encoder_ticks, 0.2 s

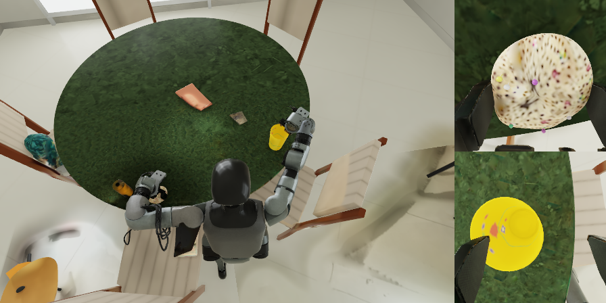R joints -103 -45 -3 76 91 71 -72, 398 -256 178, 37 -14 -92, -64 -76 -14, 81. L joints 61 94 54 -11 -59 57 -35, 137 355 33, 8 -4 -100, -37 -93 1, 71. Camera -175 7 1029, 48 3 -88, 1 -100 -2
880,1536,2012,2916,3086,2854,1234,81,2745,3117,2666,1919,1379,2693,1654,71

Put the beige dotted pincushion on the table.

880,1536,2012,2916,3086,2854,1234,82,2737,3126,2653,1935,1366,2673,1668,30
